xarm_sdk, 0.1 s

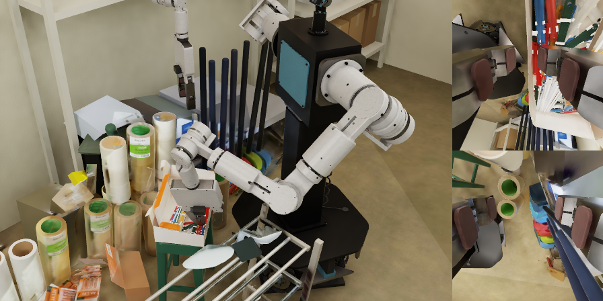R 352 -445 661, -2 0 -100, -2 -100 0, 101. L 438 115 464, -29 -29 -91, 85 -51 -10, 47. Camera 862 1478 1755, -28 -78 -56, -94 34 0
right.set_servo_cartesian([351.6, -445.0, 661.5, 179.8, 1.1, -1.2])
right.set_gripper_position(850)
left.set_servo_cartesian([438.4, 114.9, 463.7, -173.6, 23.4, 61.5])
left.set_gripper_position(390)

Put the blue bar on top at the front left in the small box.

right.set_servo_cartesian([351.5, -445.1, 661.4, 179.8, 1.2, -1.2])
left.set_servo_cartesian([446.0, 112.7, 463.4, -173.3, 22.9, 61.9])
left.set_gripper_position(385)
